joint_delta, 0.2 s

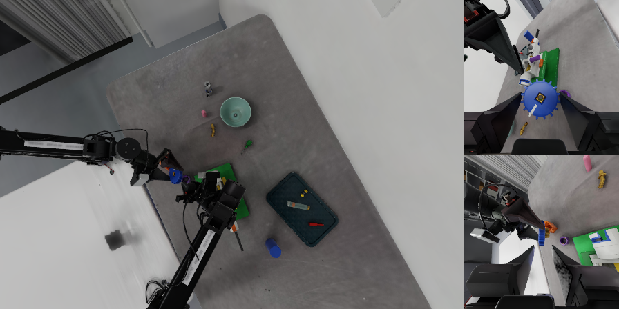R joints 32 119 109 -74 -53 -20, 279 37 175, -40 67 -63, 66 -27 -70, 32. L joints -29 57 27 -1 23 62, 246 95 136, 49 -70 -52, -77 -7 -63, 71. Camera 413 -17 936, 5 10 -99, 88 -47 0

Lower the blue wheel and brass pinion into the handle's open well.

R501500500494491498499 L500497502506500499459
